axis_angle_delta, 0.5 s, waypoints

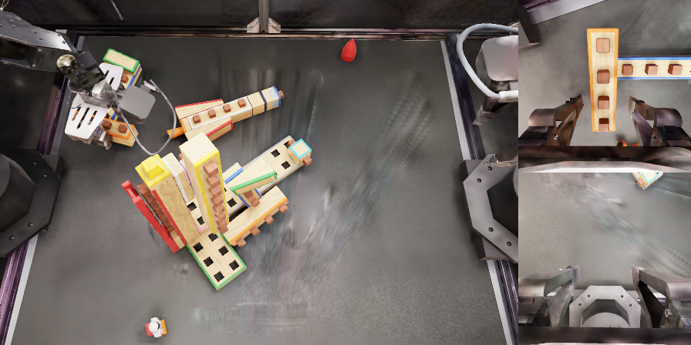R -6 -278 284, -1 31 -95, 100 2 0, 54. L 148 288 39, 1 0 -100, 96 -27 1, 58. Camera -254 2 729, 41 0 -91, 1 -100 0

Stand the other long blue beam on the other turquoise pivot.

left position: -0.1 0.2 -1.3; rotation: 0.90 0.42 -0.11 0.6
